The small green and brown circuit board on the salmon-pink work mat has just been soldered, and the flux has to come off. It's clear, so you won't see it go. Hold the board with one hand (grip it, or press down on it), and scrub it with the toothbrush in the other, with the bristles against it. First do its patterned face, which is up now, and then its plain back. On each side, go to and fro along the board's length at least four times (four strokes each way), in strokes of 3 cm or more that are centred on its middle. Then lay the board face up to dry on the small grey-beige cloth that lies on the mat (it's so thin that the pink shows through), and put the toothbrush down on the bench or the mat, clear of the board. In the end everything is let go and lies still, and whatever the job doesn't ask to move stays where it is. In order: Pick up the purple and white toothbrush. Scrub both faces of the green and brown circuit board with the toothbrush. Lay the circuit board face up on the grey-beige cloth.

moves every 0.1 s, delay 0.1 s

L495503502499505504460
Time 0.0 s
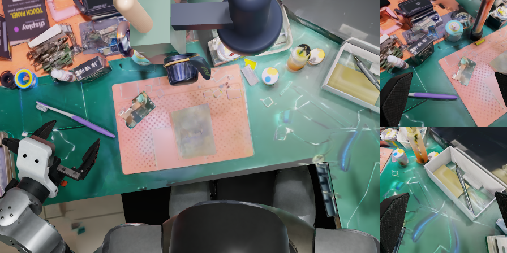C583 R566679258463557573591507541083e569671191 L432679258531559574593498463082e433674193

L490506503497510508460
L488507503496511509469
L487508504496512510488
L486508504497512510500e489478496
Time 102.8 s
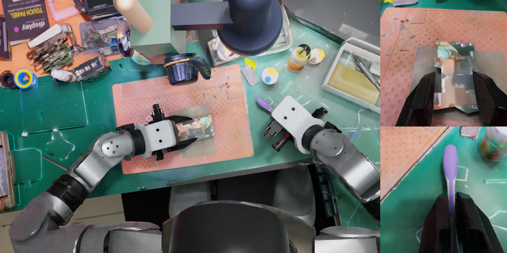C583 R518718266448575542566503575007e569680215 L479716258579558521525501403035e422664216

R504502505 L497502502
R504500505e504496502 L497501502
R504500504 L497500502
R504500504 L497500502
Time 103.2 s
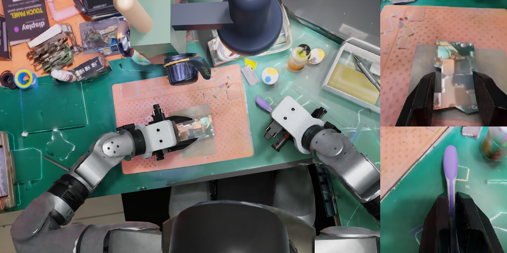C583 R518719266448574542565503576007e569679215 L479716258578558521525501403035e422664216

R503500504 L497500502
R503500504 L497500502
R503500504 L497500502
R503500504 L498499502
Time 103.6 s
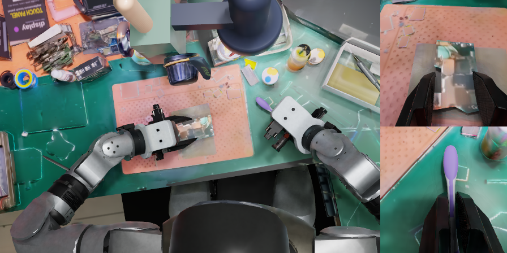C583 R518719266448574542565503576007e569679215 L478717259578558522525502403035e422664216

R503500504 L498499501
R503500504
R503500503
R503500503
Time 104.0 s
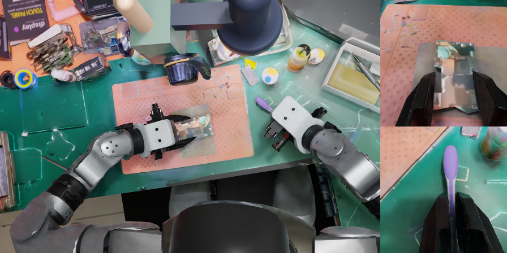C583 R518719266448574542565503576007e569679215 L478716259578559522525502403035e422664216

R503500503
R502499502 L499501500
R501499501 L498501499
R501499501500501499519 L498501500500500500518
R501499500500501499519 L499501500500500500518
R501499500500500500515 L500501500500500500516
hold
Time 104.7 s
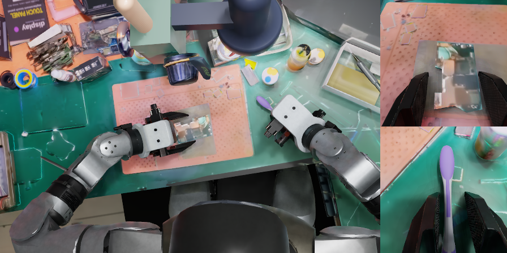C583 R518719267450575544567501574024e569679215 L477717259578559522525502403050e422664215

hold
hold
hold
R501493500 L499494500
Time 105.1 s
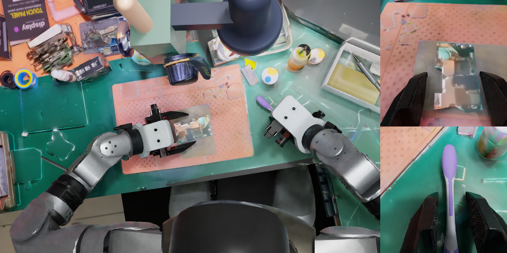C583 R518719267449575543566502575025e569679215 L477717259578559522525502403052e421663215

R501487499 L498488499
R504475496 L495474498
R507466493 L492464498
R511457490500500500540 L488455498500500498531
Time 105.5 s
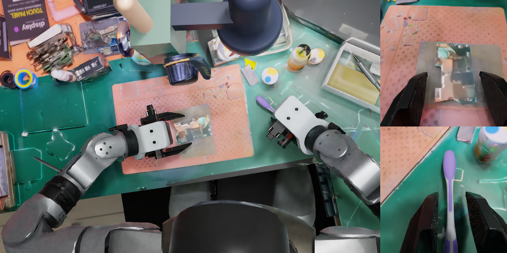C583 R520712266449574543566502575025e570678216 L474711257576561521525502403052e420655216

R513452488500500500540 L490448499501500497531
R510468491500500499540e504496510 L497461502502499496519
R505486493500499499524e505494504 L504476506503499495500
R501498495499499499512 L506490508503498495500
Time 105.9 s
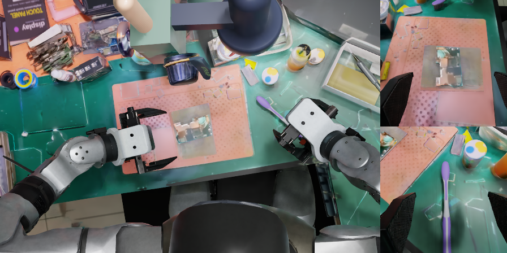C583 R523700263450575543566501575078e570678218 L471699256577560520524502403082e420639219

R498498501 L501497503
R500500501 L500499502
R501501501
hold
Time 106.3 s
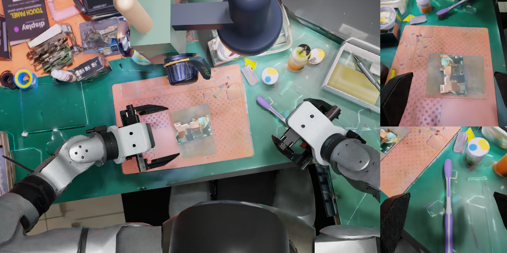C583 R523700263449574543566502575081e571677218 L471698257578559521524503403082e420639219

hold
hold
hold
hold
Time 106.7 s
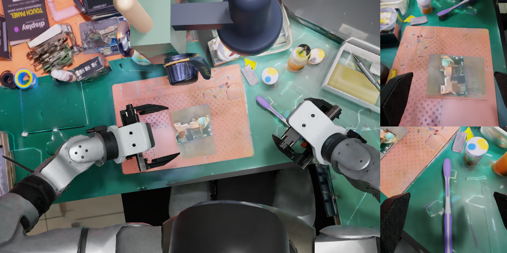C583 R523700263449575543566502575081e571677218 L471698257578559522525502403082e420639219

hold
hold
hold
hold
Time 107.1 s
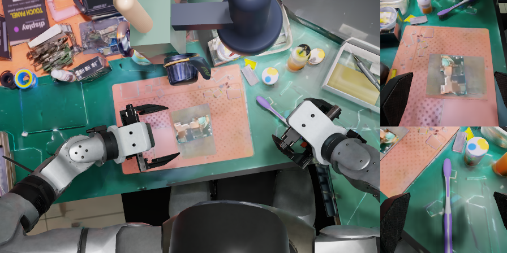C583 R523700263449575543566502575081e571677218 L471698257578559522525502403082e420639219

hold
hold
hold
hold
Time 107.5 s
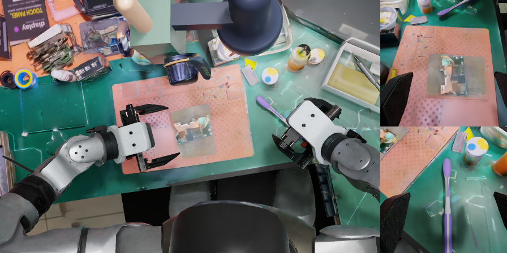C583 R523700263449575543566502575081e571677218 L471698257578559522525502403082e420639219

hold
hold
hold
hold
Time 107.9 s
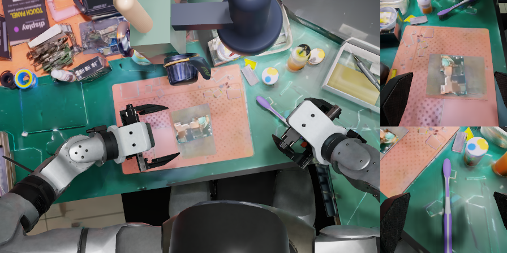C583 R523700263449575543566502575081e571677218 L471698257578559522525502403082e420639219

done
